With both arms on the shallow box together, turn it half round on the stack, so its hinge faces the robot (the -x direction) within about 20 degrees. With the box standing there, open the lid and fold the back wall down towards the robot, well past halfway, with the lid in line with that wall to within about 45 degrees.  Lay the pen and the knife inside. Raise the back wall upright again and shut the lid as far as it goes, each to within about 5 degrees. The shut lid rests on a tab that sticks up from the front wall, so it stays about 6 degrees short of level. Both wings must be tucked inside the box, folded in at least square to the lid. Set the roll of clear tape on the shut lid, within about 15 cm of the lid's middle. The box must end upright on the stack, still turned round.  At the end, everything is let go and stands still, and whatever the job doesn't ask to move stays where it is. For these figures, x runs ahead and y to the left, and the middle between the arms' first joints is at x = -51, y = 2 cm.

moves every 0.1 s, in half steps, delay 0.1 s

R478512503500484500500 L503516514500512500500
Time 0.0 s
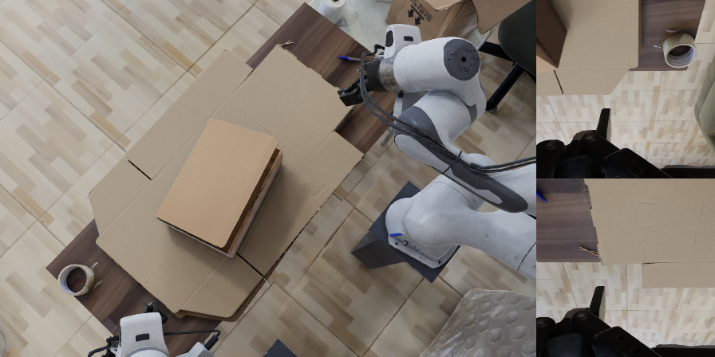C576 R544749370465588531432499427088e644703258 L424743235463586534433500426088e545704143

R454526507499468498500 L506532525497522499500
R434536512501454497500 L509546539497534499500
R424544517499446498500 L510554547497540499500
R420544520499444498500 L509554552499542498500
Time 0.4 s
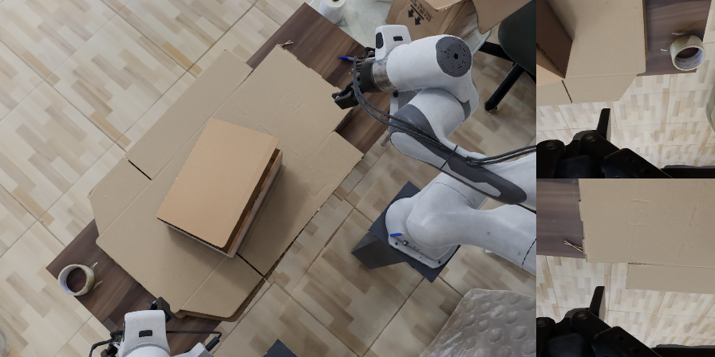C576 R539752369462588527443500418088e645699264 L425748238466587535426498432088e542703142

R419542523499442498500 L509554552499542498500
R418538525499442498500 L507552552500542500500
R416536526500442500500 L509552552500544500500
R417536528500444500500 L509552552498544501500
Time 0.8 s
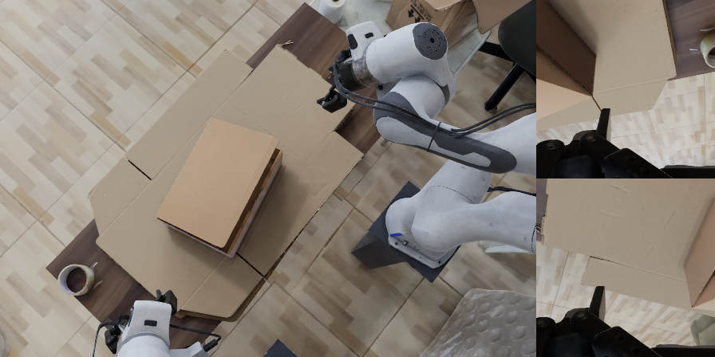C576 R528760370457589515469501405088e643691280 L427756244474588540414498448088e534700139

R417536528502444499500 L509552552497542499500
R417536528502444499500 L508552550497542499500
R417536528502444499500 L506552551497542499500
R417536530502444499500 L506552551500542500500
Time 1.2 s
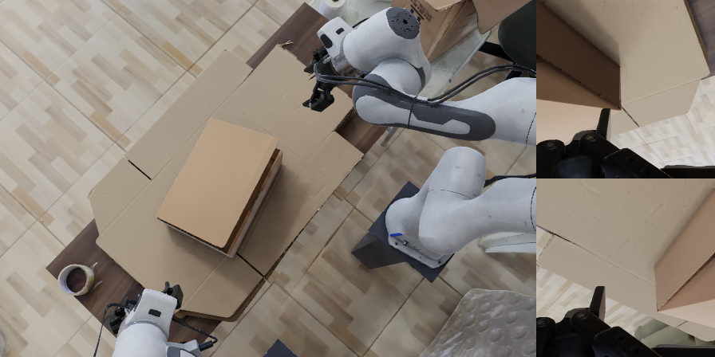C576 R517766372455590502497500400088e636684297 L428764251483589542406498467088e524695139

R418538532502444499500 L506552551500542500500
R418538532504444499500 L506552551499542498500
R420540531503444497500 L506552551499542498500
R424540525503444495500 L505550551499542498500
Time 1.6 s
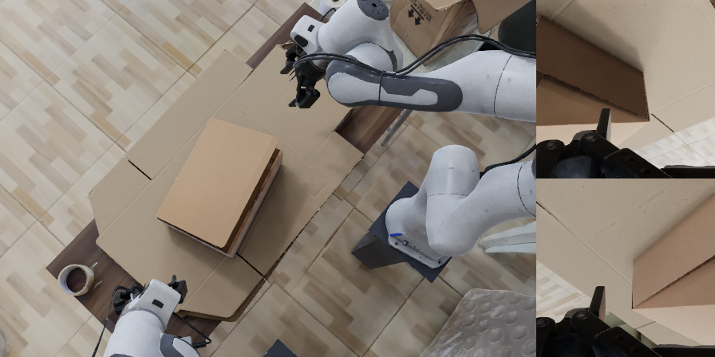C576 R505772374456589490524501403088e623680310 L430773257492590544401498486088e513691141

R427542522503442495500 L501548552497542499500
R434544518503442495500 L498548551497542499500
R440546516503442495500 L496548550497542499500
R448550509503442497500 L496550550497542499500
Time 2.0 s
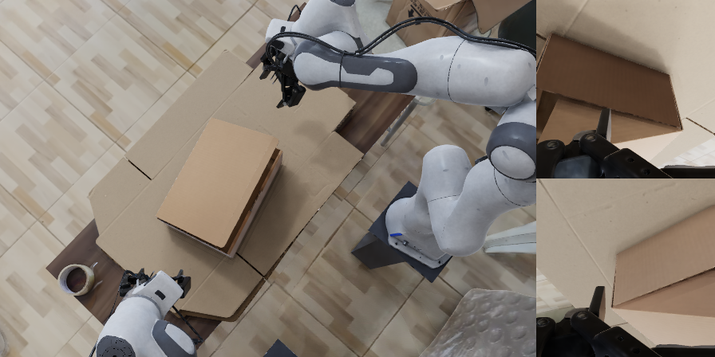C576 R495780374462590478550500413088e605678316 L432781262502590543400499507088e501687146

R455554505505442496500 L495552548498540501500
R467556496505446496500 L494550544498538501500
R476554491505450496500 L492544540498534501500
R484546491503458497500 L491536535498530501500
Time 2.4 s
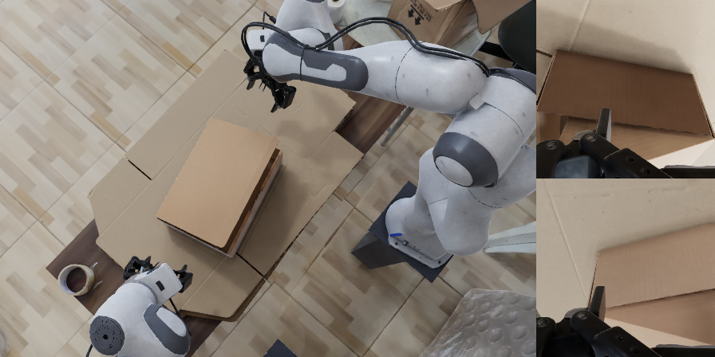C576 R490788372471591470572500430088e586679314 L433790268511591541403500526088e491683153

R488526496502472499500 L488522527498520501500
R490518495500476500500 L489516523499516503500
R491512492499478503500 L491512522501516502500
R492510490497480503500 L492512522500514500500
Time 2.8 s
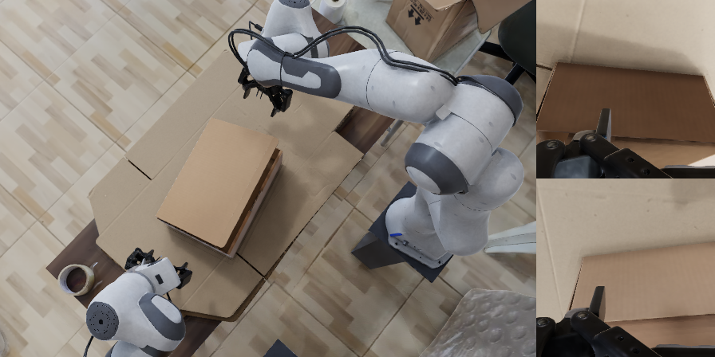C576 R489795371478592468581500442088e576681312 L433795270515591538407500536088e485681160

R492510490497482503500 L494512519502514499500
R493510492497484503500 L494510519502512499500
R494508494497484503500 L494510519502512499500
R494508494497484503500 L494508519500512500500
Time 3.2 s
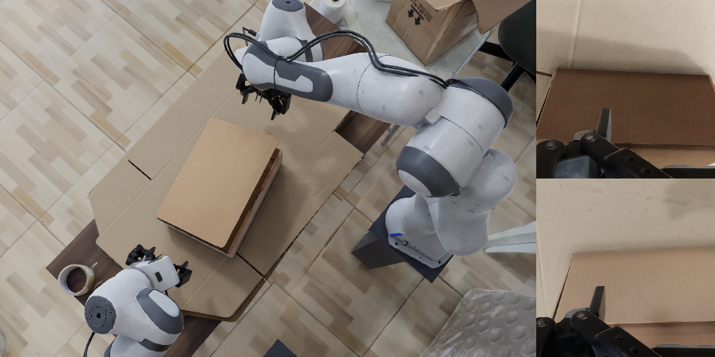C576 R489797369481592467586499448088e572682311 L433797272517591537409500541088e483681163

R494506496497486503500 L495506516500510500500
R495502497497490503500 L494502515500508500500
R494496500495494504500 L496498512
R494492500495496504500 L495496510
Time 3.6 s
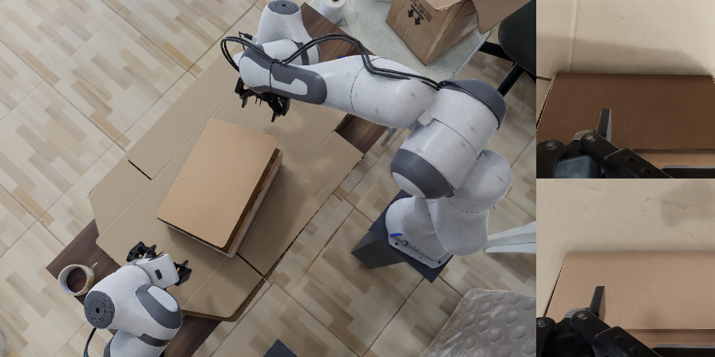C576 R489799368483592466588499453088e570683311 L433799273518592536410500544088e482680166

R494490502495496504500 L495494510
R494490502495496504500 L497494509
R496492501 L498496507
R498496501 L499498504
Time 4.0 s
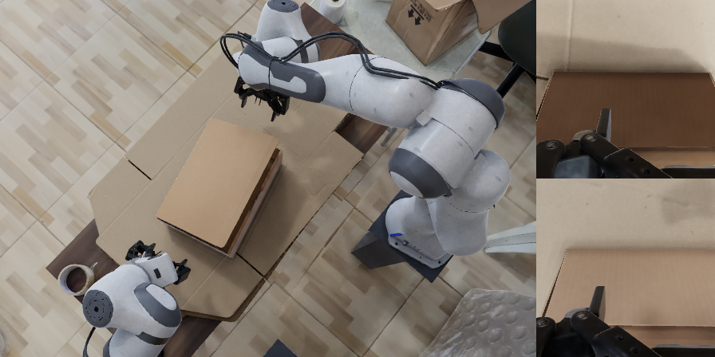C576 R488799368482592464589499454088e570683311 L433798274518591536411500545088e481680167

hold
hold
hold
hold
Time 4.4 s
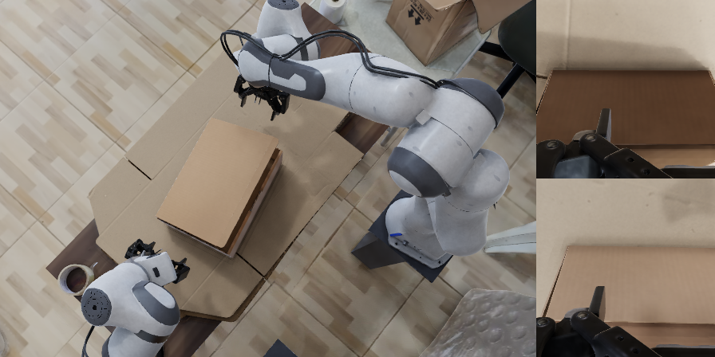C576 R488798368482591463589499455088e569683311 L432798274519591536411500546088e481680168

hold
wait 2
R492520484504502499500 L512520517499500503500
R486542465508502497500 L522540535495500504500
R479562450511502496500 L529558549492500507500
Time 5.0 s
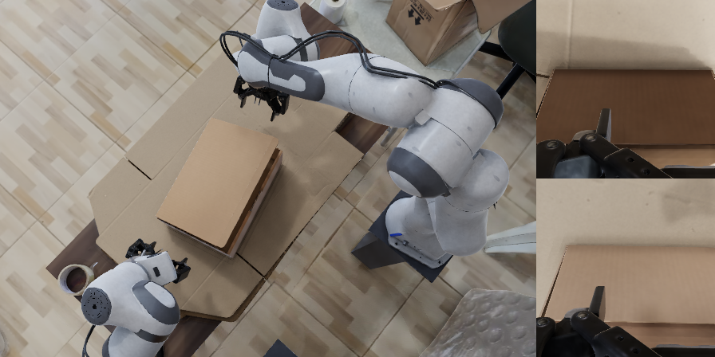C576 R488799367482591463589499455088e569683311 L434799275520591536411501546088e481680169

R476576442515504495500 L528572558489500510500
R480562448513506496500 L519562551489498510500
R483542457511506496500 L508546542491498511500
R487522468508508497500 L497528535495498510500
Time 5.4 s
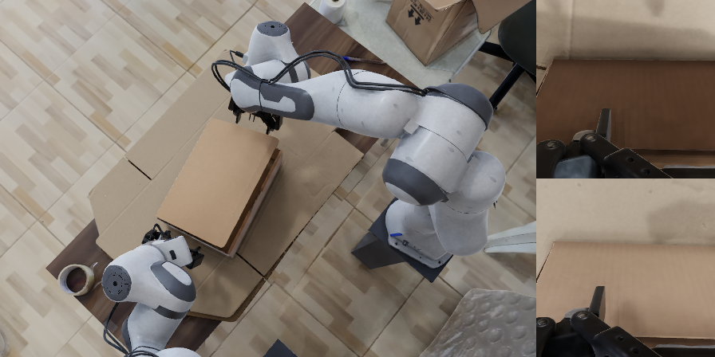C576 R484808359485593467590499457088e566684309 L441807283520593532411503546088e480678181

R487510475506508500500 L493516530499498509500
R488504483504506501500 L497510522500496506500
R487504481503502501500 L504504520500494506500
R481500487503492501500 L522498514501486504500
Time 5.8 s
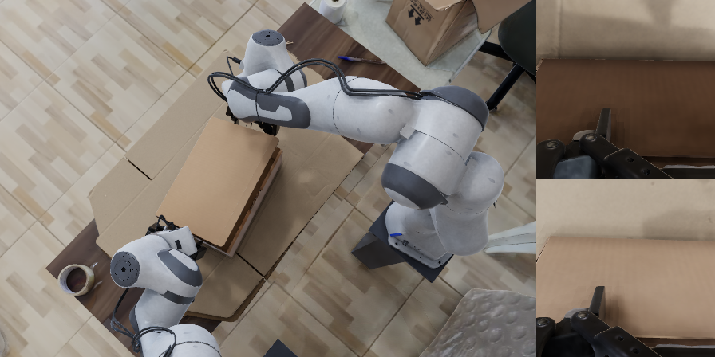C576 R483810357486594468590499456088e565685308 L441809286518594530411502546088e482678189

R473496496503484501500 L537492509501478504500
R461496505503468501500 L560490503503464503500
R452498508500456500500 L580488499503452503500
R445500506497446499500 L597486495507446502500
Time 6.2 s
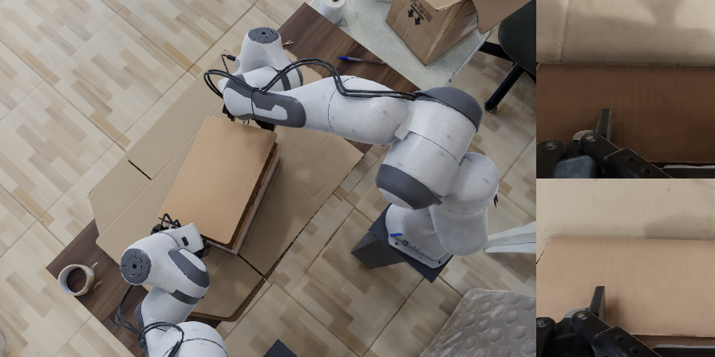C576 R481809360486594470592501460088e563686308 L443811286514595528408502540088e483678190

R440502503497442497500 L604480495509442501500
R435504494498440494500 L604476497511440503500
R432504485498440494500 L601472500513440502500
R431504477500438494500 L598470503514440504500
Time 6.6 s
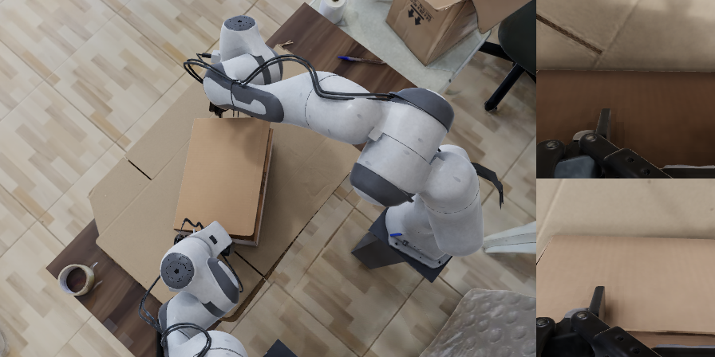C576 R472809365494594467599503488088e552693310 L457812284505596529401502511088e488677184

R432504468498440494500 L593470507514440504500
R434502459497440492500 L588470511513440506500
R434502455497440492500 L583468514513440506500
R436502448499440492500 L576468519513440508500
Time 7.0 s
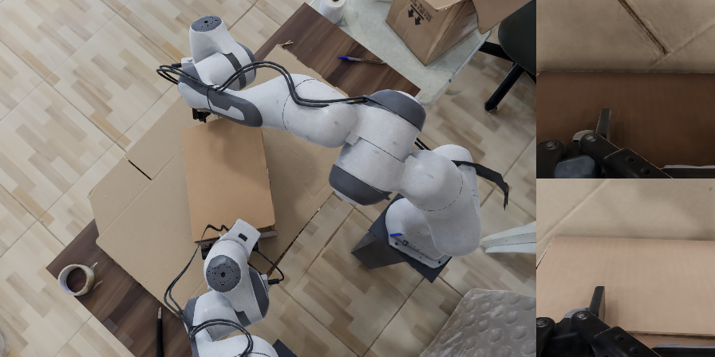C576 R463809364502594467599503514088e545700312 L470813282497596528401502485088e496676182

R437502443499442492500e461548517 L568468521513442508500
R439502436499442492500e466546518 L561470524513442508500
R440500429499442492500 L555470526513442508500
R446500427500446494500 L547470526511446509500
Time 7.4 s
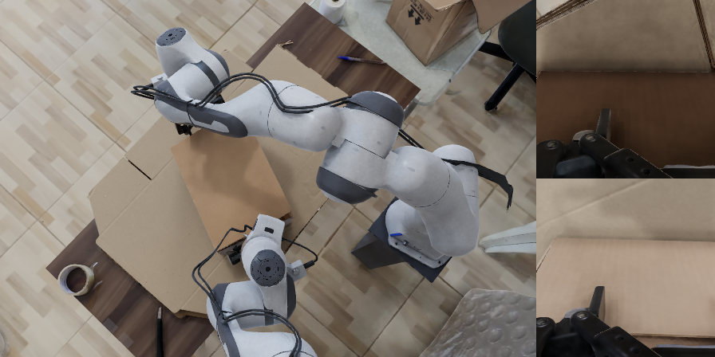C576 R452809358513595470589502545088e538708315 L486812283488596526411501454088e508677182

R451500430500448494500 L539472529510448509500
R460504437502456493500e475538508 L525474530510456509500
R469506445502462493500e480534511 L516478528509462508500
R480506458502470493500 L504480524507470508500
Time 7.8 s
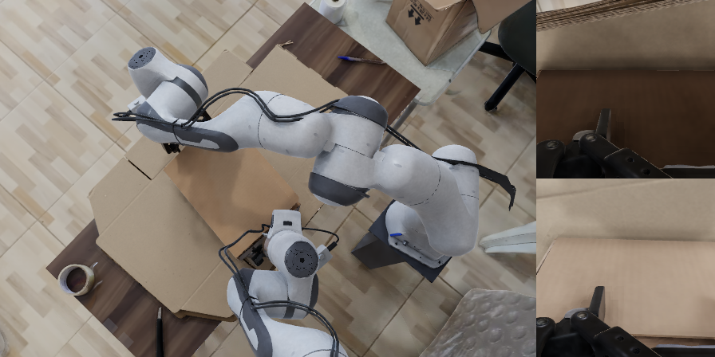C576 R444809350519594473577502564088e534713315 L494812284481596523423500436088e516678181

R488504470502478493500 L496482518507476508500
R485502492505484496500 L499482504504484507500
R478500510508490497500e491526524 L505482490501490504500
R470474525514500504500e504506526 L508458472499502503500
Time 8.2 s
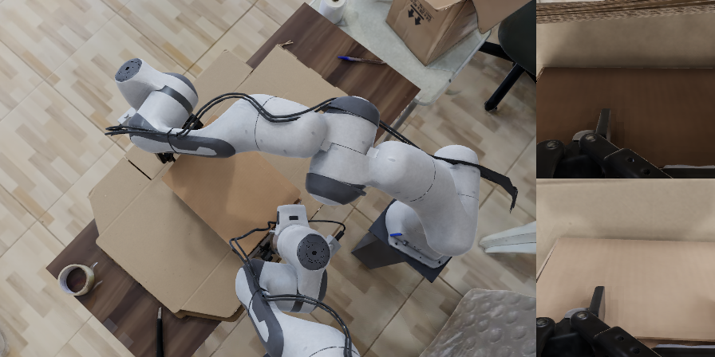C576 R440810344523594475569503572088e532717317 L498811286479595521431501427088e519678182

R465446533518512509500 L514434455497512499500
R468408536523528513500 L498414450497528499500
R472380530529538518500 L476406449497540499500
R488374521528542516500 L457424453500542500500
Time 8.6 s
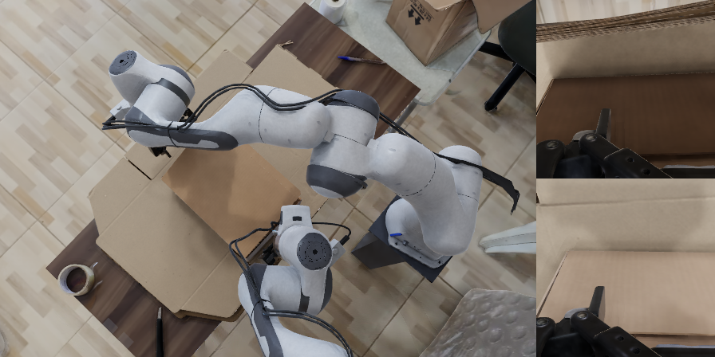C576 R435803349518596479572502570088e533716320 L501804282483597518426500433088e517679172

R504380513528542514500 L446446459500542500500
R520400510524538509500e563412475 L447468463501538502500
R539416504523544505500e572408469 L440480467498540501500
R552424497521550506500 L435484471498544501500
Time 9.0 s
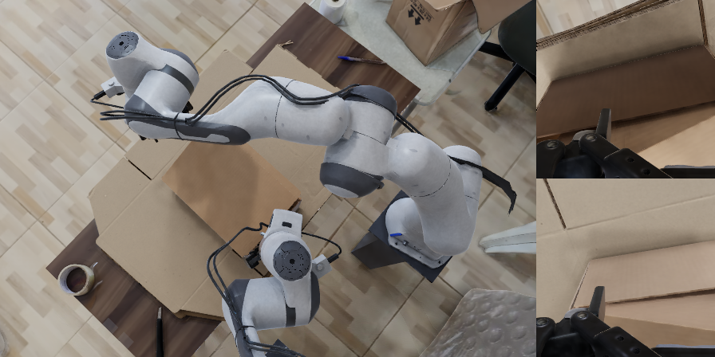C576 R433784352507599486584502555088e540707318 L494794279489598519413500450088e514681160

R546450491516538505500 L450490477499534503500
R559462482512540504500 L444492479499536503500
R572470476511546503500 L439492482497542505500
R587478471509554501500 L428490486497548505500
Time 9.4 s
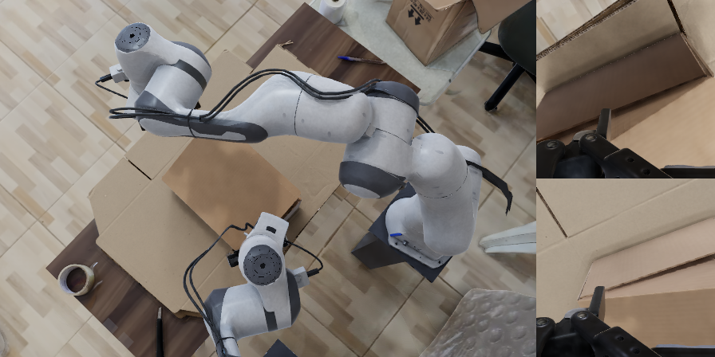C576 R438775352503599488593502537088e547698316 L486793277495598519405502468088e510682158

R600482466506558500500 L420488495497552505500
R609488461504558501500 L421490503497554503500
R613494460503560501500 L422492512497554503500
R614498457503560503500 L424498519495554504500
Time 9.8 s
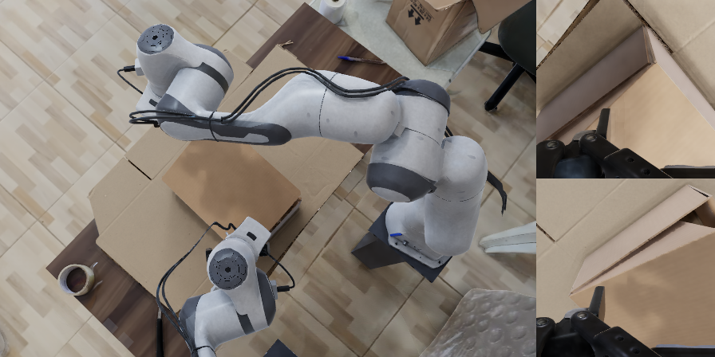C576 R449772348502599488599500512088e558689312 L475791276501598520400502493088e506681158

R615502453501560504500 L424502525496554506500
R614502451499558504500 L424504532496556506500
R614502451499558504500 L424504536496556506500
R609502449500560506500 L424506538496556506500
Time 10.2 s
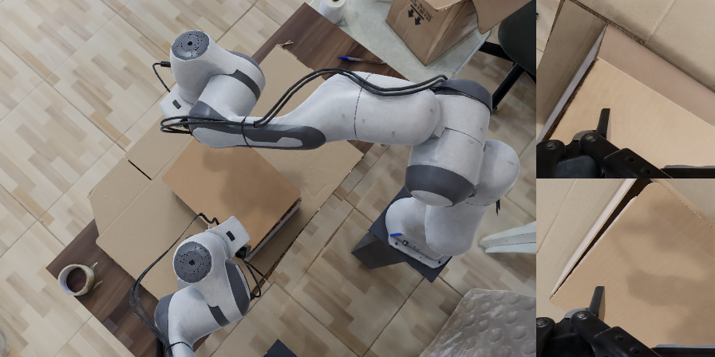C576 R462771343499599486599499484088e573682309 L465790279506598519402502521088e500679164

R607502447500560506500 L424506543496554506500
R602502440500560506500 L427506546496554506500
R599504437500560506500 L428506549496554506500
R593506433503560508500 L432506556497554503500
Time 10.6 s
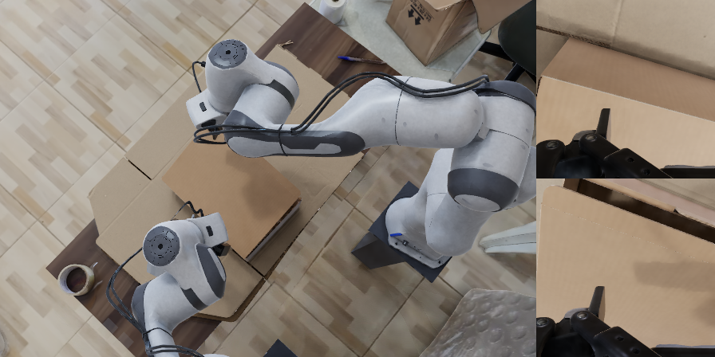C576 R474771337496599484592497460088e586678306 L456790284509598517410501544088e494677173

R588506428503560508500 L436506560497554503500
R584508423505558509500 L437508563497554503500
R580508425505558509500 L438508565497554503500
R578508423507558508500 L439508571497554503500
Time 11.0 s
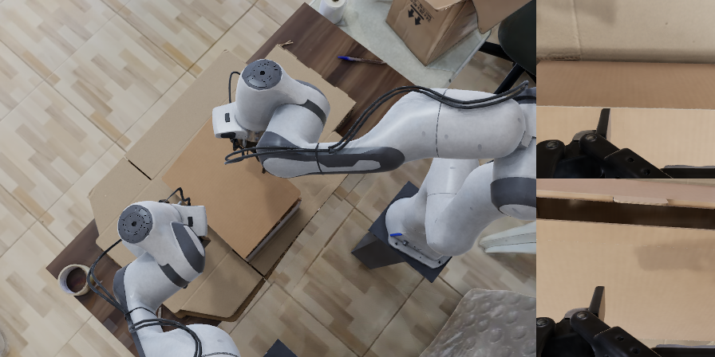C576 R486771325490598483574496433088e603676302 L446790292513598514428500570088e490677187

R574508426507560508500 L438508573497554503500
R571510428508560510500 L439510577497554503500
R569510430508560510500 L438510580495554504500
R568510431506560511500 L438512580495554504500
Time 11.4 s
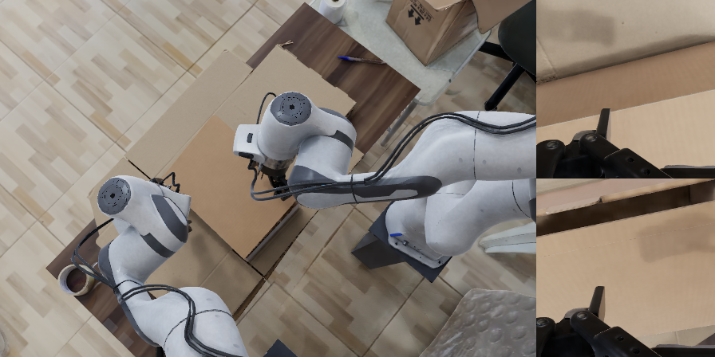C576 R494772314487598486556496417088e616677297 L439789301516598511448499585088e489678200

R565508430506560511500 L436512580495554504500
R561510431504562513500 L436512579496552501500
R558512434504562513500 L435514577496552501500
R552520442505562515500 L441516575496552501500
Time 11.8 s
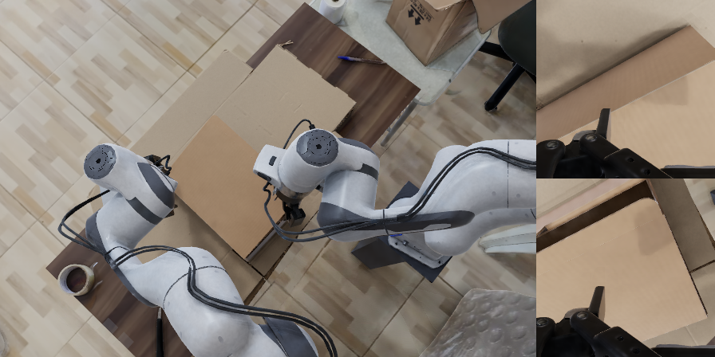C576 R502773302484598492532498405088e628681291 L433789312517598506474499596088e487683216

R545524451505562515500 L447518575496552501500
R536532463505562515500 L455522574496552499500
R528538470505562515500 L461524572496552499500
R518546479506562517500 L469528570497552497500
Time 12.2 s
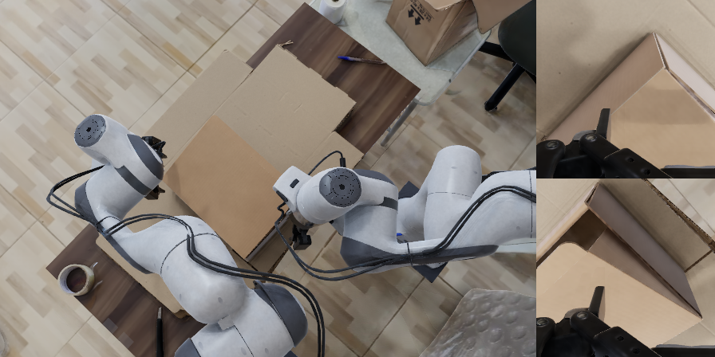C576 R509776291480598498504499400088e639687284 L428790323518598501501499600088e484690229

R509552484506562517500 L474530566497552497500
R500558494506562517500 L483532563497550497500
R492562501508562516500 L489534561497550497500
R487562506508558516500 L493534553495548497500
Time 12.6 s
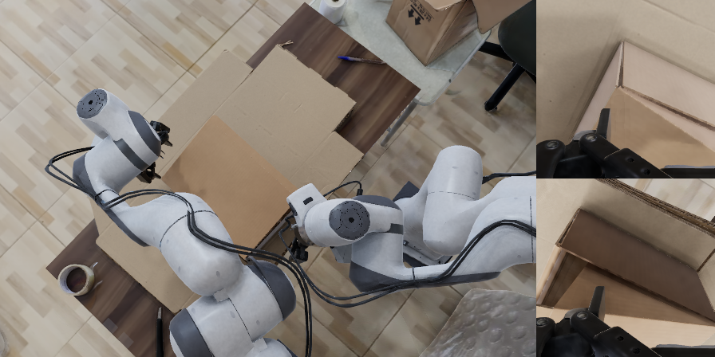C576 R511785285477597508472501404088e641690277 L428793333520598494532499595088e480700240

R484558508507550515500 L492532545496542499500
R483550506504542513500 L487530536496536501500
R485534505502530512500 L477522520497524503500e462542519
R485526505501524510500 L475516515497518503500e460536511
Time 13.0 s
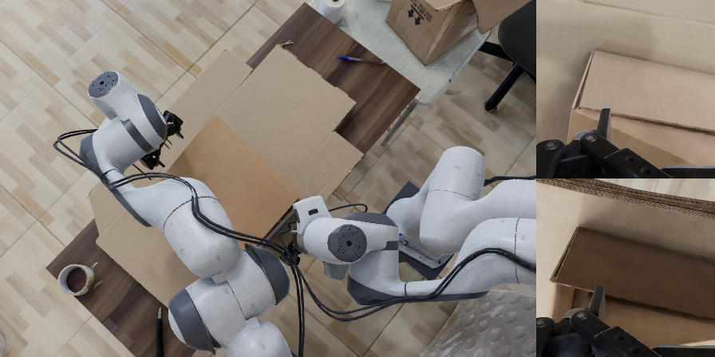C576 R510794285476596517450503413088e637690271 L431798341521597489552498585088e477708247

R487522504501522510500e485504473 L474512511497516503500
R486520503501522510500e487506473 L473510509497514503500
R486518503501520510500 L476510510497514503500
R486516503501518510500 L480512509497514503500
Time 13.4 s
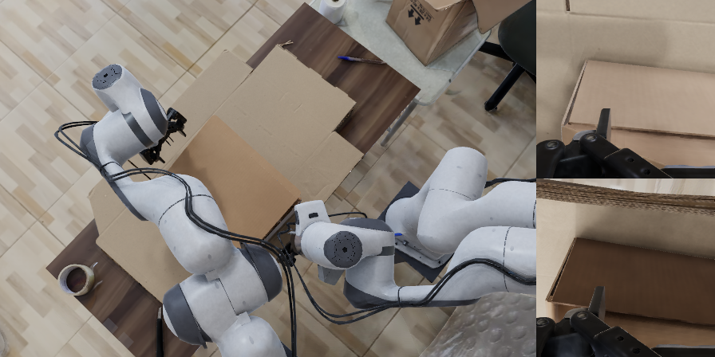C576 R509798285477595519442502419088e634690268 L432799343521597487560498580088e474712248

R485514501501518510500 L480514511497512503500
R485516499501518510500 L478514510497512505500e466530505
R485510499501514510500 L475512506497508505500e466524501
R487502500501510508500 L473508501
